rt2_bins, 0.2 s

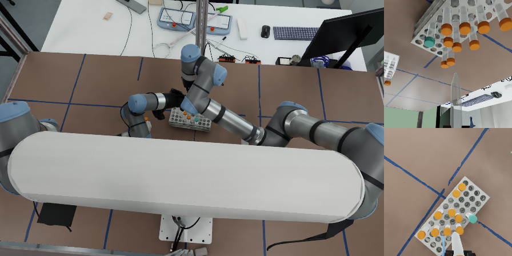R 519 23 321, 0 0 -100, -82 -57 0, 21. L 513 31 293, 47 -69 -55, 83 56 -1, 15. Camera -151 -27 1394, 42 3 -91, 7 -100 0

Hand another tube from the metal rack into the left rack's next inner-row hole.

0 129 126 136 128 128 128 150 128 128 127 128 128 128 255
